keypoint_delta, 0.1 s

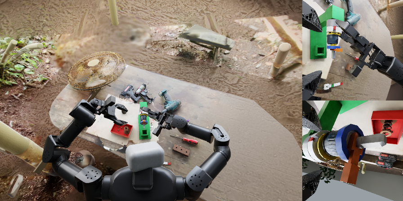R -39 1173 684, -77 34 54, -42 -91 -3, 84. L -133 1060 567, 76 64 5, 7 0 -100, 84. Camera 1357, 2 83 55, 100 -2 0

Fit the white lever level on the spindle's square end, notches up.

R501503499503508498497500501 L500500500500500496500500504
